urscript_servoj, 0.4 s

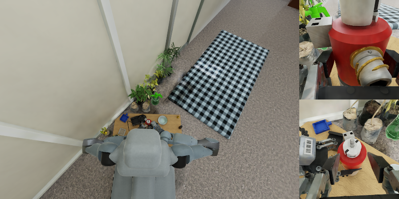R joints -39 30 -49 136 60 -26 43, 309 -39 308, 57 43 -70, 63 -78 3, 51. L joints 50 -44 53 -101 -28 -18 -27, 338 -30 223, 70 -67 -27, -69 -72 -1, 68. Camera -4 -20 1557, 42 -1 -91, 2 -100 2
servoj([-0.6805, 0.5200, -0.8485, 2.3819, 1.0497, -0.4580, 0.7489]) # right
rq_move(126) # right
servoj([0.8688, -0.7650, 0.9226, -1.7642, -0.4819, -0.3157, -0.4751]) # left
rq_move(84) # left

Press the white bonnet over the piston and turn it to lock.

servoj([-0.6408, 0.4688, -0.8958, 2.4319, 1.0696, -0.4326, 0.7658]) # right
rq_move(125) # right
rq_move(187) # left
